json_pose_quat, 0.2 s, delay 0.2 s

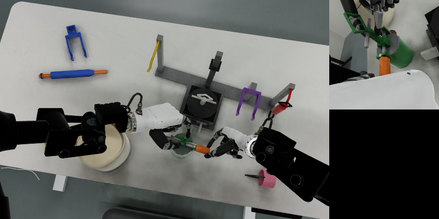R 316 -121 73, -29 83 -48, 74 -12 -66, 32, tips -42 128 184, -42 178 195, -48 131 147, -67 136 137, -87 143 130. L 326 -49 107, -45 -64 -62, 80 -60 3, 30, tips 17 109 196, 16 173 199, 28 130 154, 49 134 149, 71 139 144. Camera 182 -23 967, 25 4 -97, 16 -99 0
{"right": {"position": [0.316, -0.121, 0.073], "rotation": [0.500, -0.743, -0.434, -0.099], "gripper": 0.032, "thumb": [-0.042, 0.128, 0.184], "index": [-0.042, 0.178, 0.195], "middle": [-0.048, 0.131, 0.147], "ring": [-0.067, 0.136, 0.137], "little": [-0.087, 0.143, 0.130]}, "left": {"position": [0.326, -0.049, 0.107], "rotation": [0.209, 0.807, 0.398, -0.382], "gripper": 0.030, "thumb": [0.017, 0.109, 0.196], "index": [0.016, 0.173, 0.199], "middle": [0.028, 0.130, 0.154], "ring": [0.049, 0.134, 0.149], "little": [0.071, 0.139, 0.144]}}

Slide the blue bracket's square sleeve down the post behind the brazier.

{"right": {"position": [0.334, -0.173, 0.084], "rotation": [0.493, -0.751, -0.425, -0.108], "gripper": 0.039}, "left": {"position": [0.346, -0.018, 0.141], "rotation": [0.206, 0.815, 0.394, -0.370], "gripper": 0.036, "thumb": [0.017, 0.110, 0.196], "index": [0.016, 0.172, 0.199]}}
